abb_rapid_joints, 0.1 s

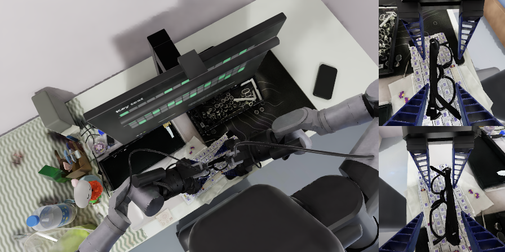R joints -54 -86 102 -126 3 -5 -47, 203 -132 85, 13 75 -64, 98 -17 0, 69. L joints -38 43 -60 -113 72 46 131, 213 -71 84, -13 -76 -64, -99 17 0, 48. Camera 193 6 1014, 20 -12 -97, -52 -85 0
T_ROB_R: MoveAbsJ [-54.1,-86.4,101.7,-125.9,3.1,-5.4,-46.9], vmax, fine, tool0;
T_ROB_R: g_MoveTo 69.0;
T_ROB_L: MoveAbsJ [-37.7,43.0,-60.4,-112.9,72.4,45.6,130.9], vmax, fine, tool0;
T_ROB_L: g_MoveTo 48.1;

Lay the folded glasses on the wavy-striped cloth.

T_ROB_R: MoveAbsJ [-56.5,-92.8,104.0,-127.5,4.2,-10.1,-46.3], vmax, fine, tool0;
T_ROB_R: g_MoveTo 70.1;
T_ROB_L: MoveAbsJ [-35.3,47.0,-59.2,-115.1,73.5,44.4,132.2], vmax, fine, tool0;
T_ROB_L: g_MoveTo 41.1;
